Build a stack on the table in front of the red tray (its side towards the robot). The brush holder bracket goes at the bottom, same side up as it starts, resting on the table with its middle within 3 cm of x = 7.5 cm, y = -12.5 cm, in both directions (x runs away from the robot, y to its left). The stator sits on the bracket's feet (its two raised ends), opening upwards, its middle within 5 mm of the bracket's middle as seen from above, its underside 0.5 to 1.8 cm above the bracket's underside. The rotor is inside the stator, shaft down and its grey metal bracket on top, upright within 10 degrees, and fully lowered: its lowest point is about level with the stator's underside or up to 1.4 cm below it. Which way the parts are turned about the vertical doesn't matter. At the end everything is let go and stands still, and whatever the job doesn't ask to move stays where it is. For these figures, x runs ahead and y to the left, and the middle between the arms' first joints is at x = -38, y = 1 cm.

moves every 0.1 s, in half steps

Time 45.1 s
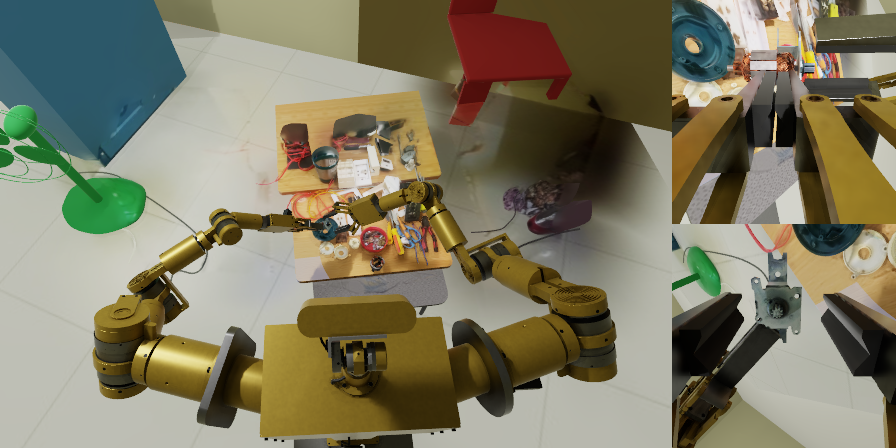C560 R485804427430570514555565447057e589749358 L477804424571564528569430485002e363747348

R496502502
R494504500
R494504500
R497502500
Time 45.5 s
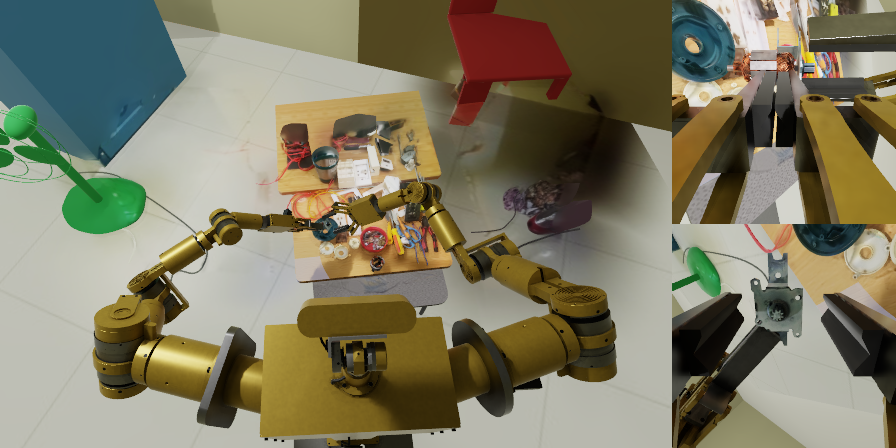C560 R484805427430570513555564446057e588748359 L477804424571564528569430485002e363747348

R497502500
R494504500
R494504500
R497502500
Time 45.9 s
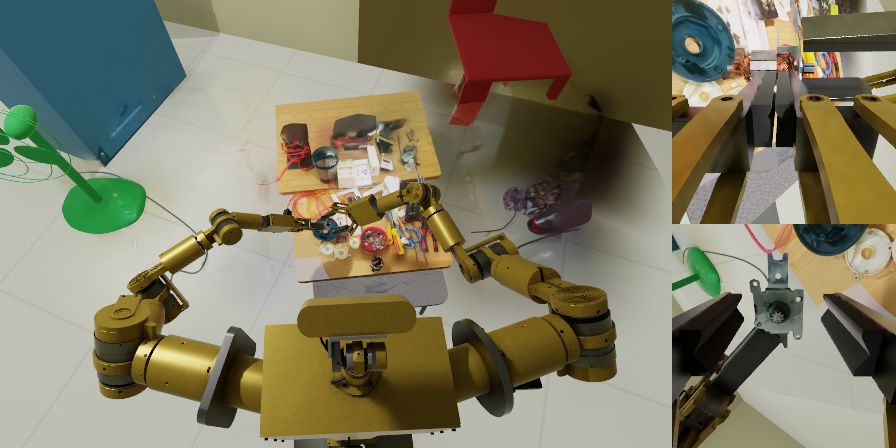C560 R484806428430570513555564446057e587748359 L477804424571564528569430485002e363747348

R497502500
R496502502
R494502500
R494502500
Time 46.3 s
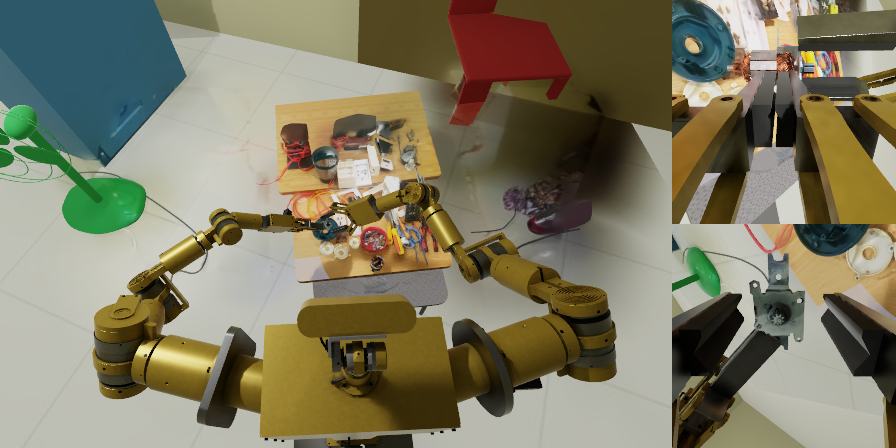C560 R483806428430570514555564446057e587748359 L477804424571564528569430485002e363747348

hold
R499500499500500500492
R500500500500500500492
R500500500500500500483
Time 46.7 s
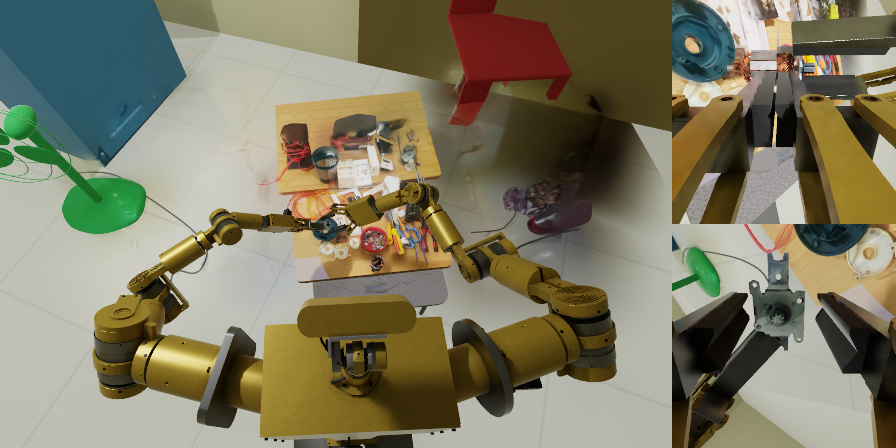C560 R483806428430570514555564446049e587748359 L477804424571564528569430485002e363747348

R500500500500500500483
R500500500500500500483
R500500500500500500483
R500502500500500500492
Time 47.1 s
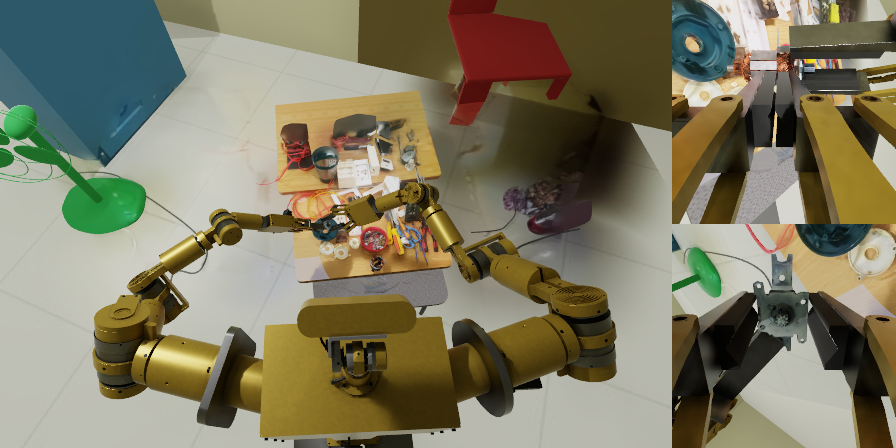C560 R483806428430570514554565447036e586748359 L477804424571565528570430485002e363747348

R500502500500500500492
R500500500500500500492
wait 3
L501500499500500500514
L501500499500500500512
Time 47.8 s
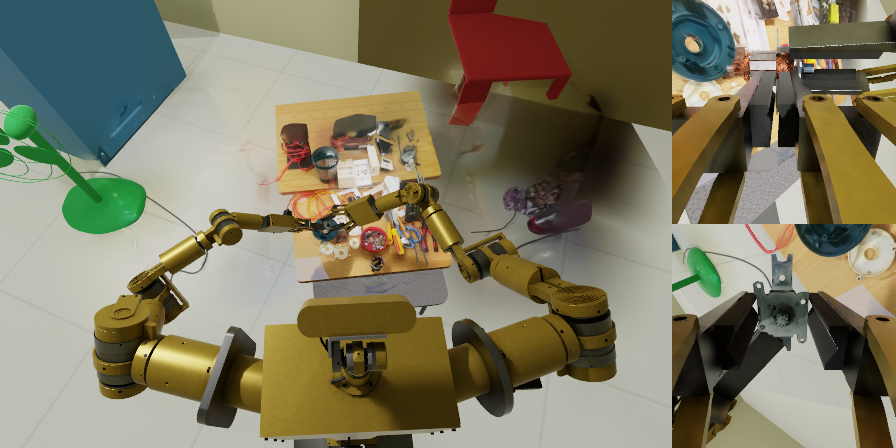C560 R483806428430570514554565447036e586748359 L477805424571565528570430485007e363747348

L499500499499500501509
hold
hold
hold
L488490495
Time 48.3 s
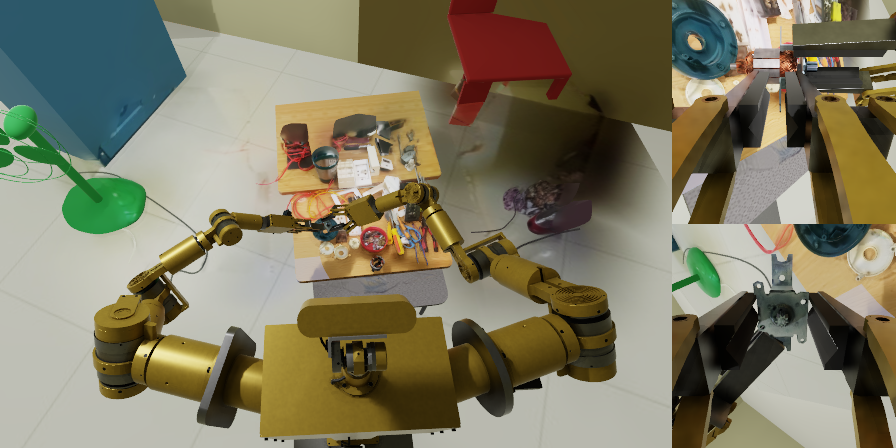C560 R483806428430570514555565447036e586748359 L476805423571565527570430486012e362747348

L478478491
L468462490
L461450489
L474468495
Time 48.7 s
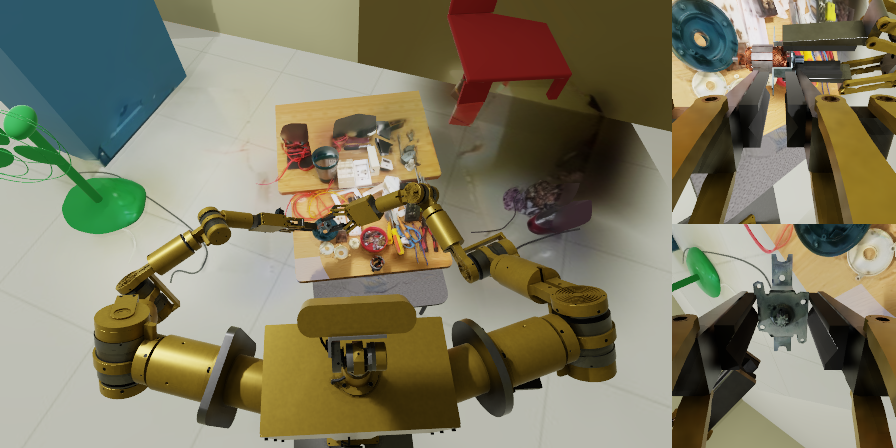C560 R483807428430570514555564447036e586747359 L471797421571565527570430486012e357744346

L490492502
hold
hold
R502508486497498494490e497494503
R515530451491492481490e492486509
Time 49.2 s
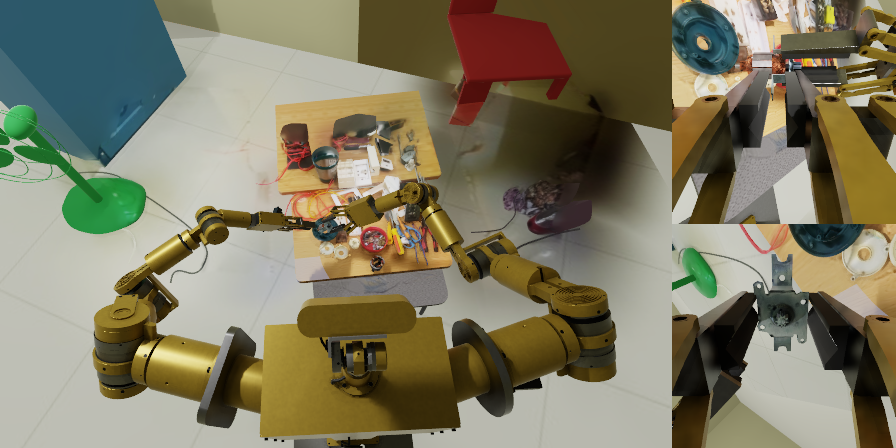C560 R484809425433573511558561446036e586746359 L470796421571565527570430486012e356744346

R539552422484488464490e485474513
R577562413482490448490e480464519
R613554424485496437490e478458521
R641536450491502432490e478456521
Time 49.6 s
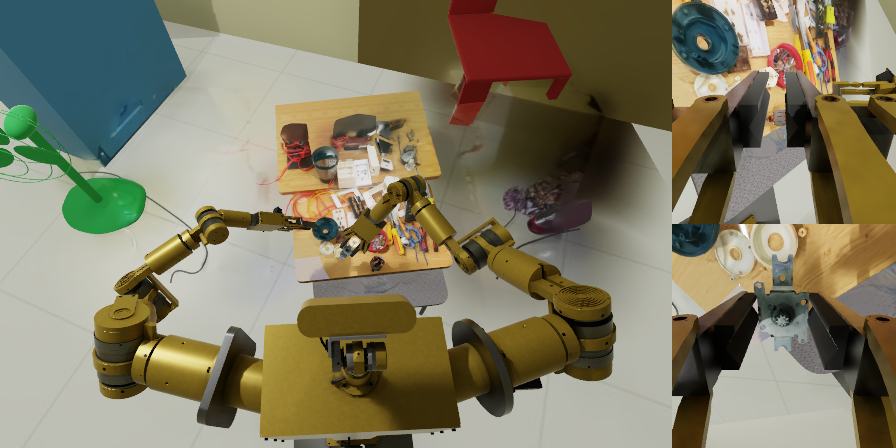C560 R505822408469595498578524442036e582740363 L470796421571565527570430486012e356744346

R646512474497508438490e482458519
R624492495502512450490e486466515
R578488507504508469490e489478509
R526492505502502489490e494490503
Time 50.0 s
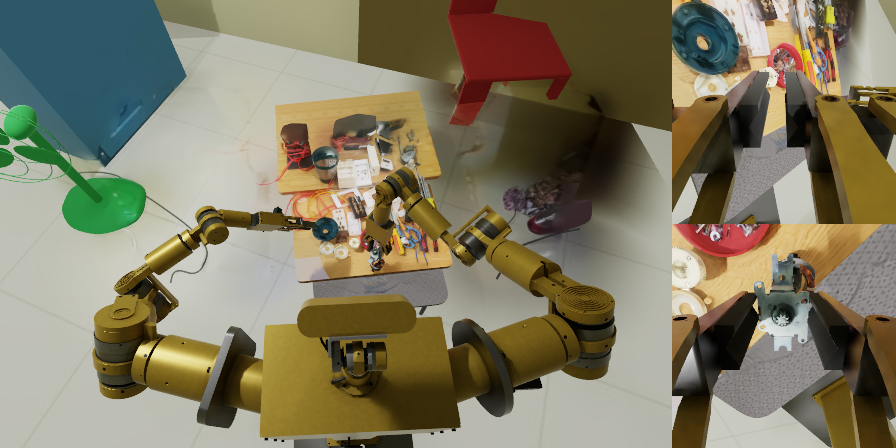C560 R527822406500600499578499437036e580734365 L470796421571565527570430486012e356744346

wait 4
R503504500
R504508498
R504510498
R506510500
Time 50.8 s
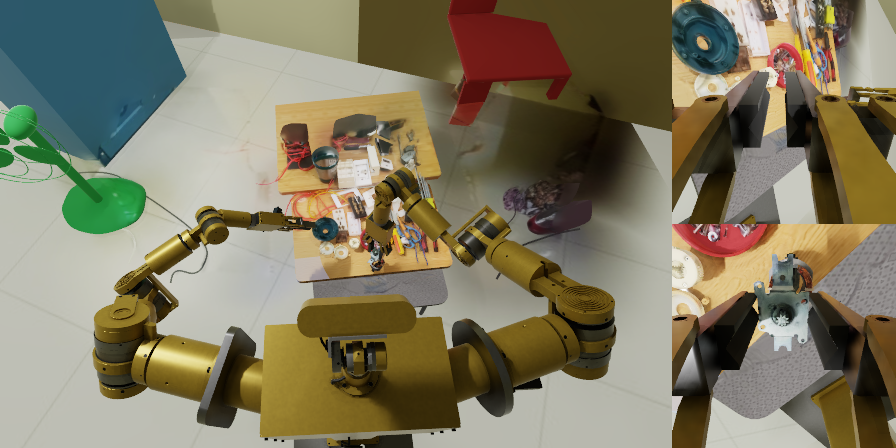C560 R527823405500600499578499437036e580734365 L470796421571565527570430486012e356744346

R506510500
R504508498
R504508498500498500490
R503506500
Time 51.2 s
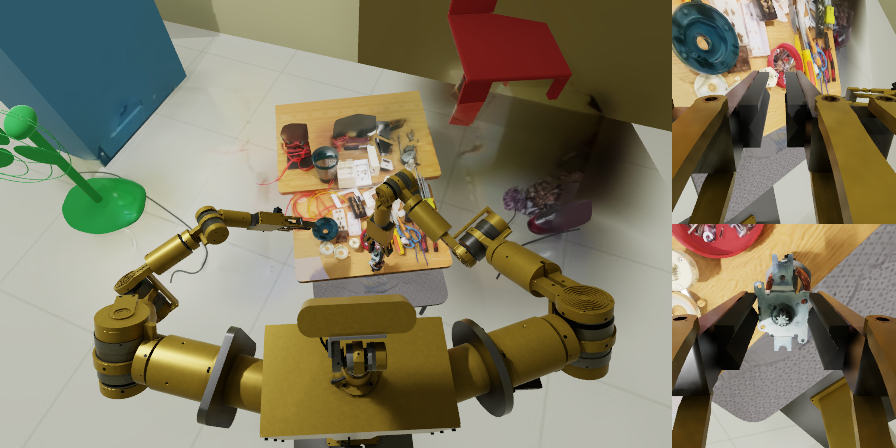C560 R528824405500600499578499437036e581735365 L470796421571565527570430486012e356744346

R503506500
R503506500
R504506498
R504504498
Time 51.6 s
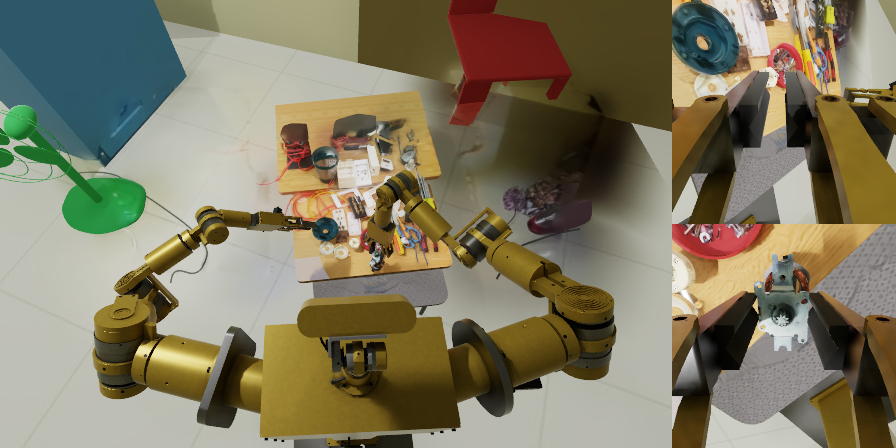C560 R529825405500600499578499438036e581736365 L470796421571565527570430486012e356744346

R503504500
R503504500
R503504500
R503506500
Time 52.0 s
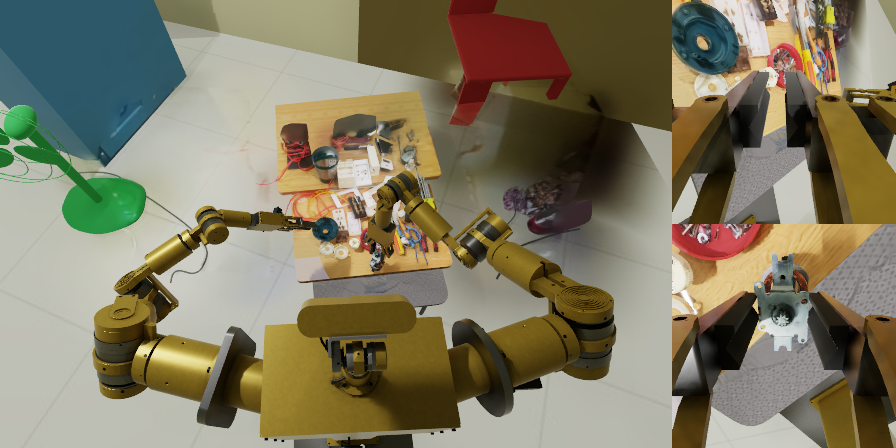C560 R529826405500600499578499438036e581736364 L470796421571565527570430486012e356744346

R503506500
R503506500
R503504500
hold
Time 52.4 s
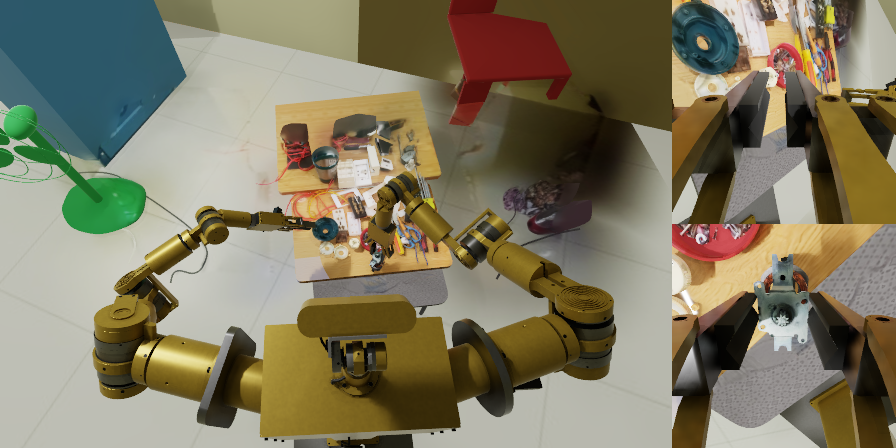C560 R529827405500600499578499438036e582737364 L470796421571565527570430486012e356744346

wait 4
R500502500
R501504501
R503506500
R501506501
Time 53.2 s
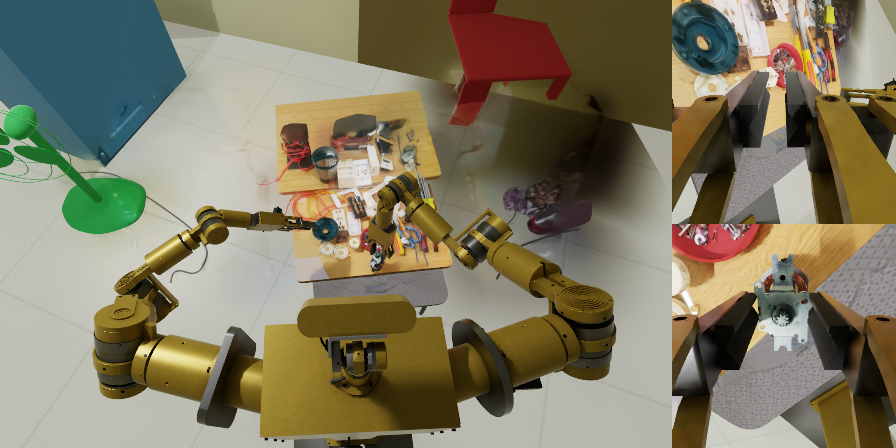C560 R529828405500600499578499438036e582737364 L470796421571565527570430486012e356744346

R501504501
R501504501
R501504501
R503504500
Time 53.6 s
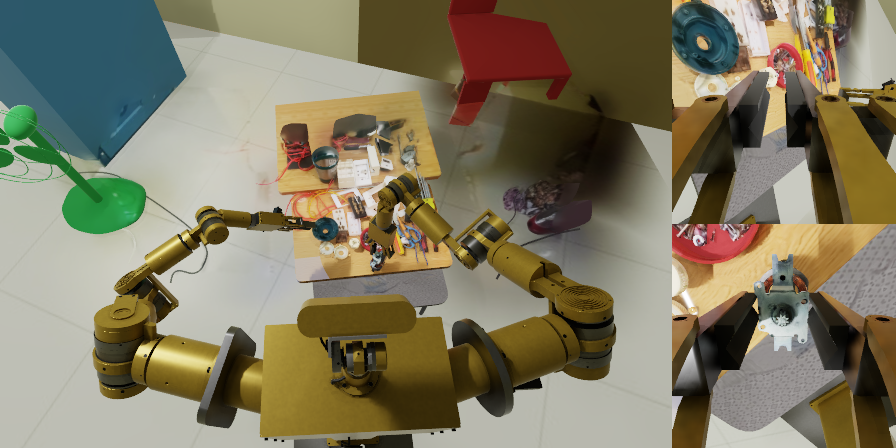C560 R530829405500600499578499438036e582737364 L470796421571565527570430486012e356744346

R501504501
R501506501
hold
R499504499
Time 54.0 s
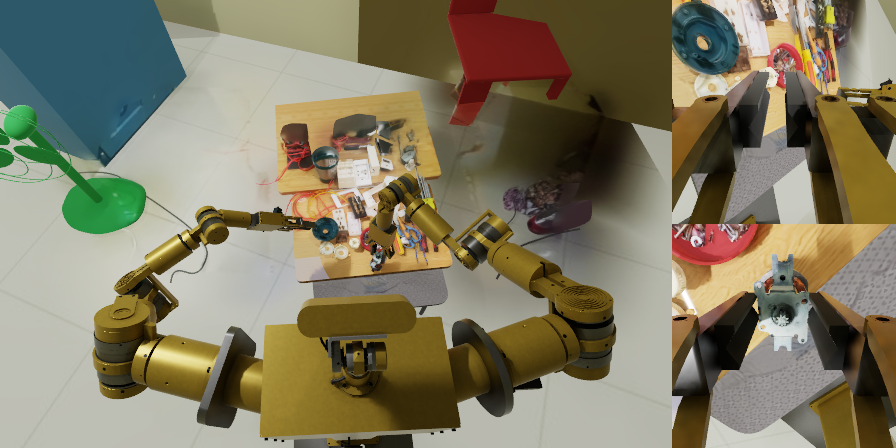C560 R530829405500600499578499438036e582738364 L470796421571565527570430486012e356744346

R500504500
R500504500
R500506500
R499506499
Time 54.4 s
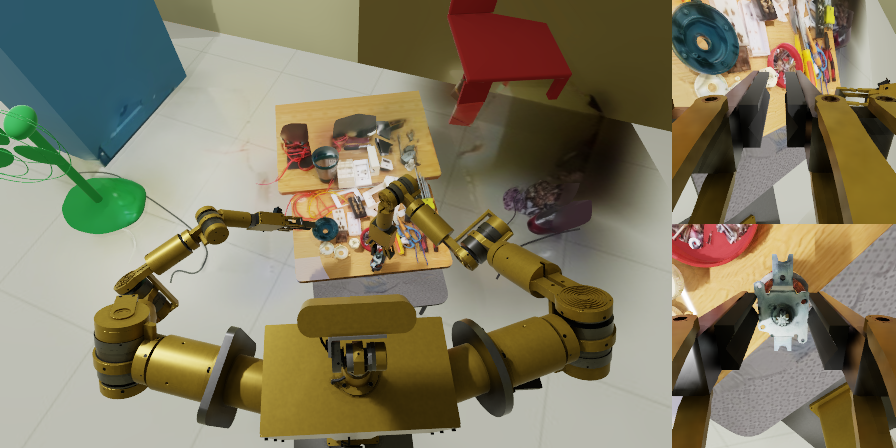C560 R530831406500600499578499438036e582738364 L470796421571565527570430486012e356744346

R499504499
R500504500
R500504500
R500504500
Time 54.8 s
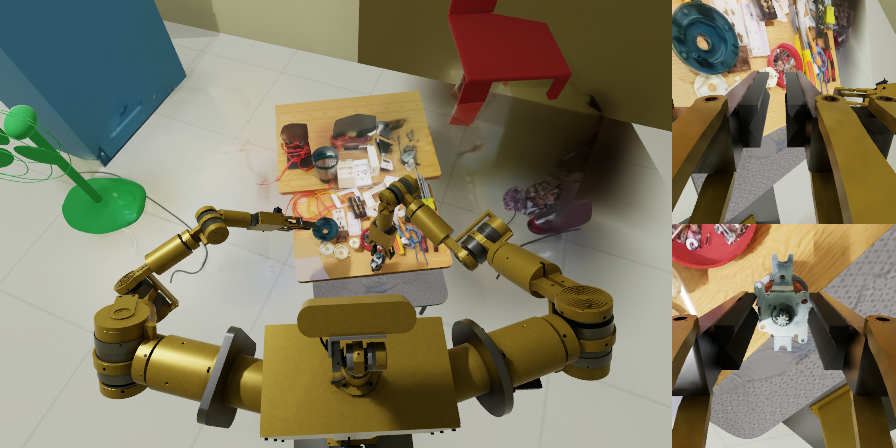C560 R531831406500600499578499438036e582738364 L470796421571565527570430486012e356744346

R500506500
R500506500
hold
R500502500
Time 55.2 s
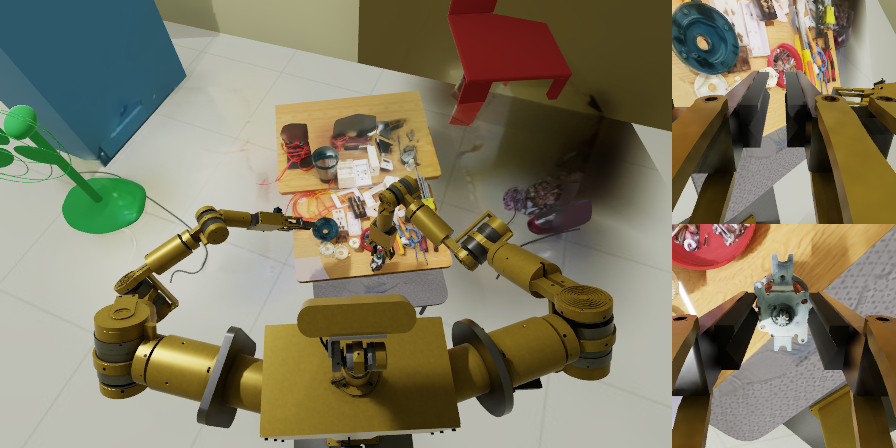C560 R531832406501600499578499438036e582738364 L470796421571565527570430486012e356744346

R500504500
R500504500
R500504500
R500506500
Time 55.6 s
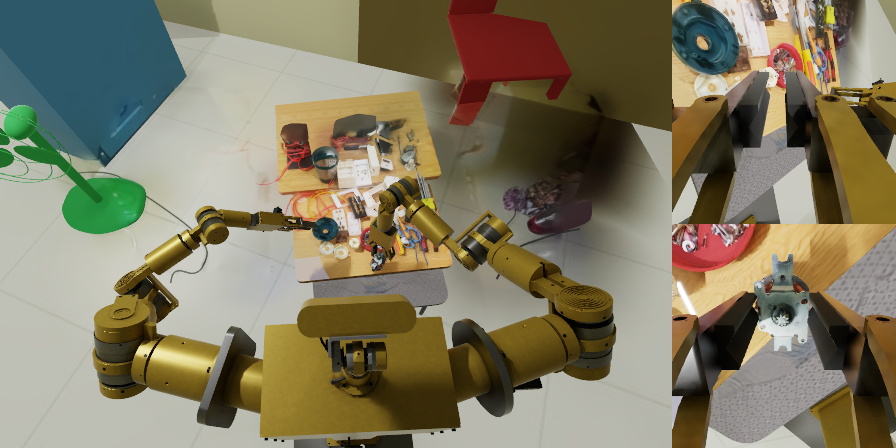C560 R531833406501600499578499437036e582738364 L470796421571565527570430486012e356744346

R500506500
hold
R499502499
R499504499
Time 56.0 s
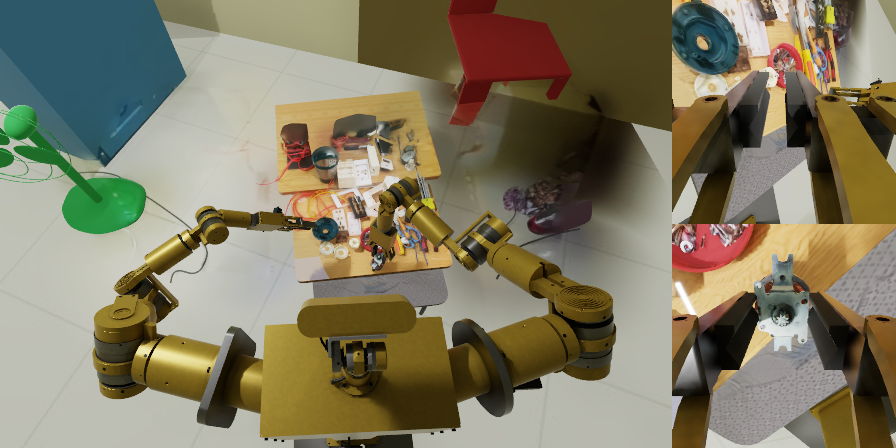C560 R531834406501600499578499437036e582738363 L470796421571565527570430486012e356744346

R500506500
R500506500
R500506500
R499504499
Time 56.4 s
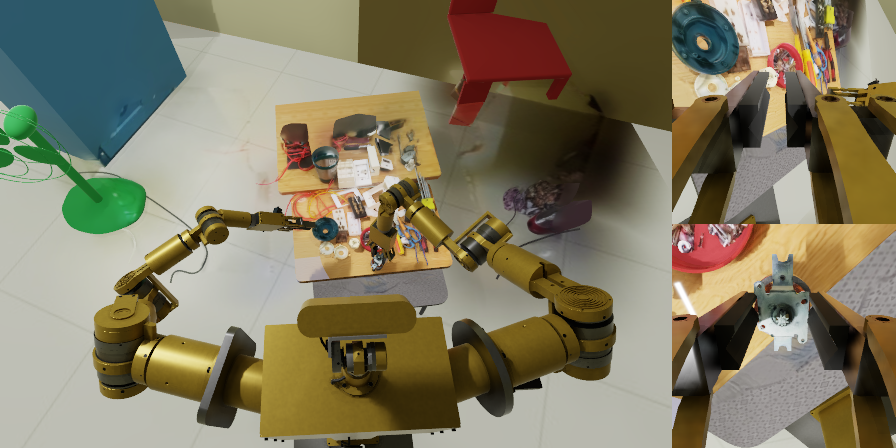C560 R531835406501600499578499437036e582739363 L470796421571565527570430486012e356744346

R499504499
R499506501
R500506500
R499504499
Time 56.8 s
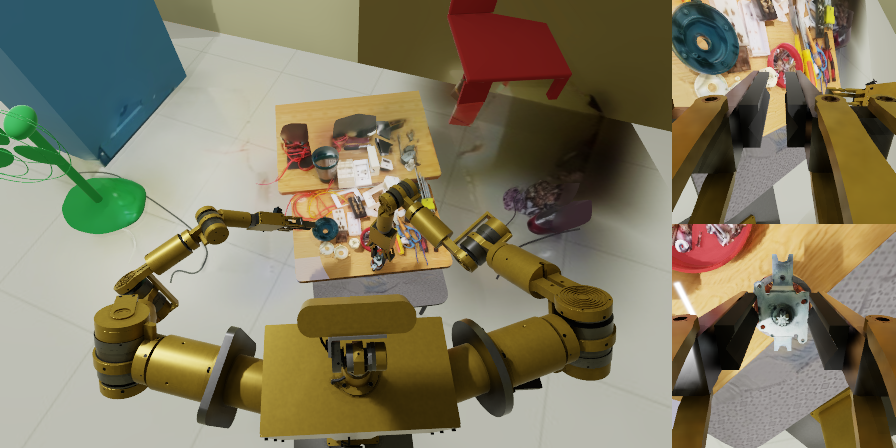C560 R531836406501600499578499437036e582739363 L470796421571565527570430486012e356744346

R499504499
R499506499
R500500500
R500500500
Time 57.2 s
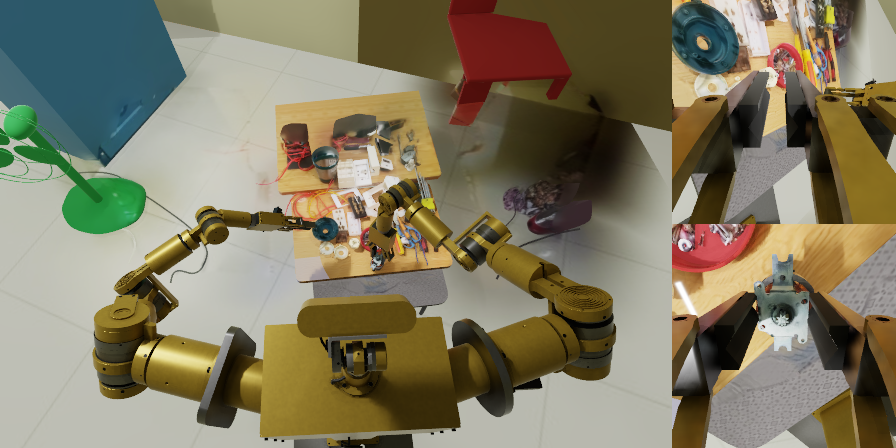C560 R531836406500600499578499437036e582739363 L470796421571565527570430486012e356744346

hold
hold
R500502500500500500515
R500502500500500500515
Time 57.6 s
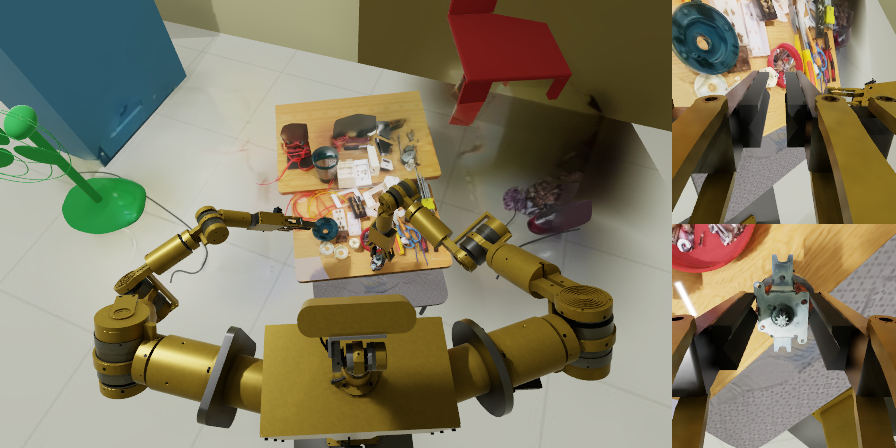C560 R531836406500600499578499437042e582738363 L470796421571565527570430486012e356744346

R501502499500500500512
R500500500
hold
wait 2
R500470500
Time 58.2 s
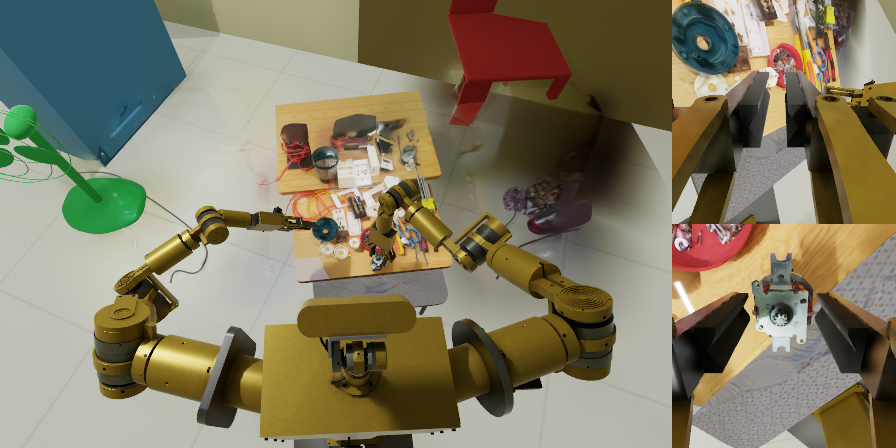C560 R530836405500600499578499438048e582739363 L470796421571565527570430486012e356744346

R500440500
R508430500
R520430496
R525432496
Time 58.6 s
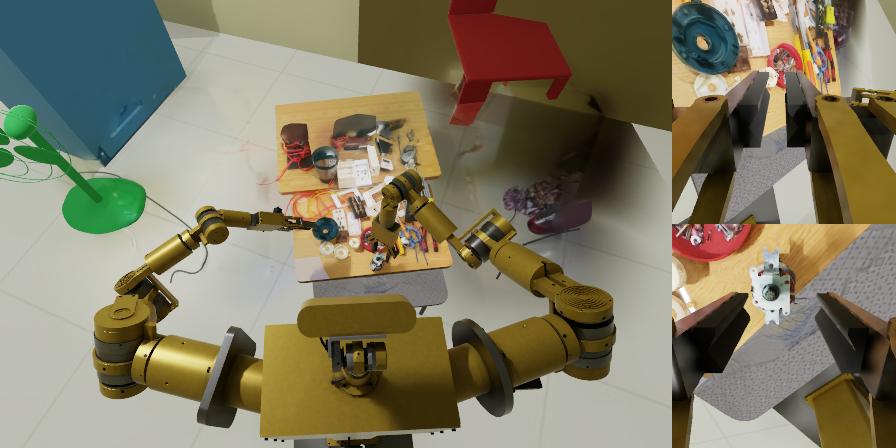C560 R533821403500600498579499438048e585738365 L470796421571565527570430486012e356744346

R525432496
R513462501
R503490506
hold
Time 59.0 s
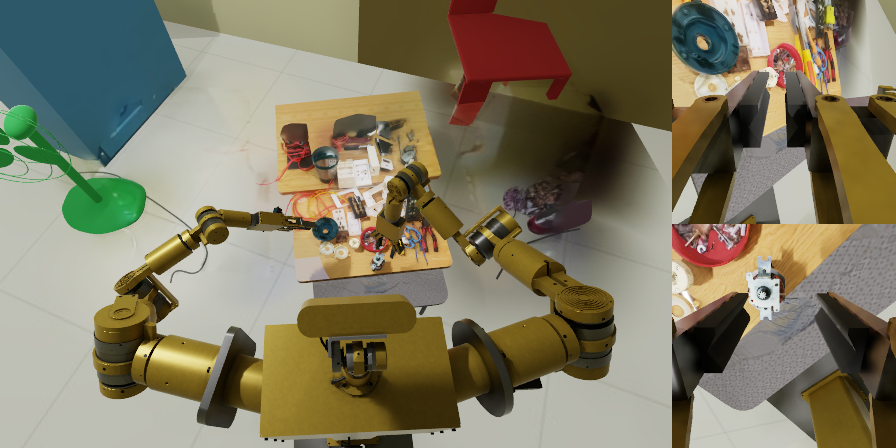C560 R535814403500600499579499438048e588737367 L470796421571565527570430486012e356744346

hold
hold
hold
hold
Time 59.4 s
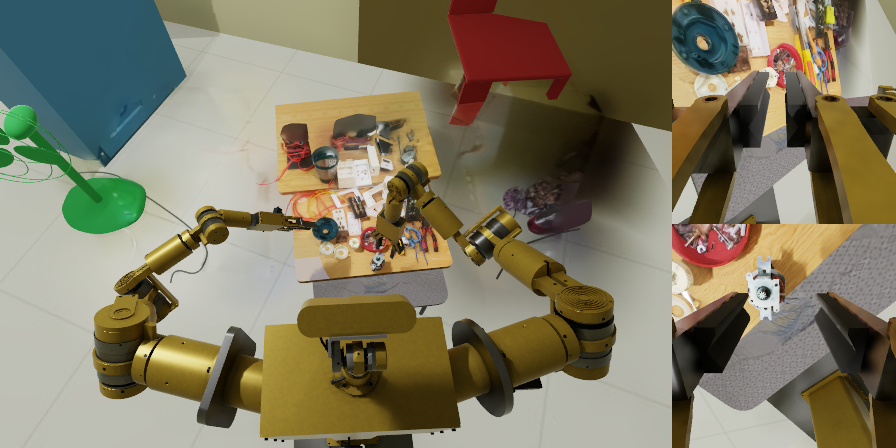C560 R535814403500600499579499438048e588737367 L470796421571565527570430486012e356744346

hold
hold
hold
hold
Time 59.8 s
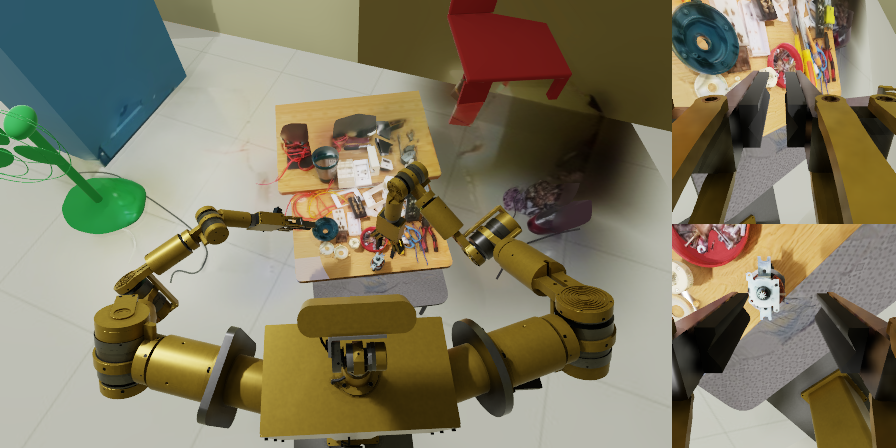C560 R535814403500600499579499438048e588737367 L470796421571565527570430486012e356744346

hold
hold
hold
hold
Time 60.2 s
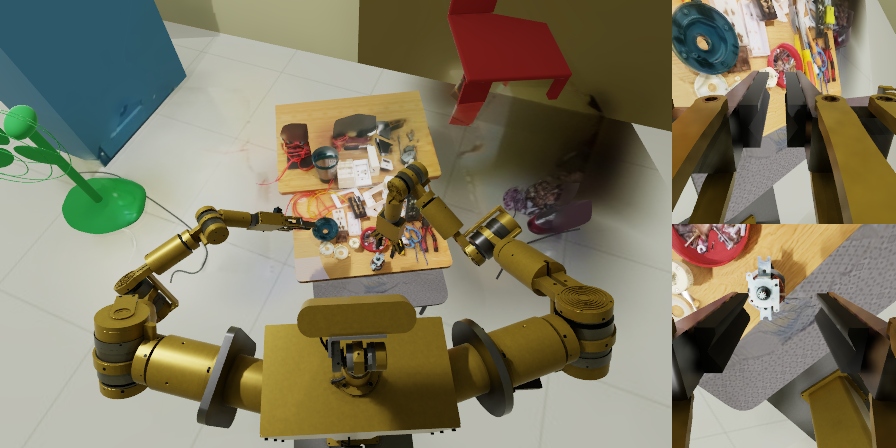C560 R535814403500600499579499438048e588737367 L470796421571565527570430486012e356744346

done
